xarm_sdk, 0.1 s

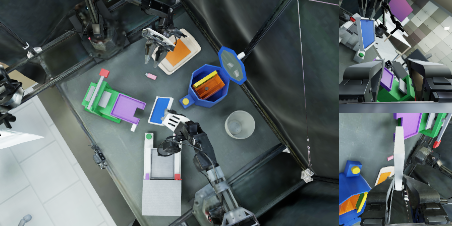R 40 -27 229, -10 67 -74, -46 62 63, 15. L 91 173 241, -75 -66 -1, -47 53 70, 36. Camera -63 -163 1283, 10 12 -99, 83 -56 1
right.set_servo_cartesian([39.5, -27.0, 229.1, 139.4, 14.5, -155.3])
right.set_gripper_position(191)
left.set_servo_cartesian([91.1, 173.2, 240.5, 90.9, -45.2, -49.7])
left.set_gripper_position(470)

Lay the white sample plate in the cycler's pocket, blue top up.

right.set_servo_cartesian([29.8, -25.0, 231.9, 136.5, 14.2, -155.5])
right.set_gripper_position(0)
left.set_servo_cartesian([98.2, 135.6, 223.6, 91.1, -45.8, -49.7])
left.set_gripper_position(473)
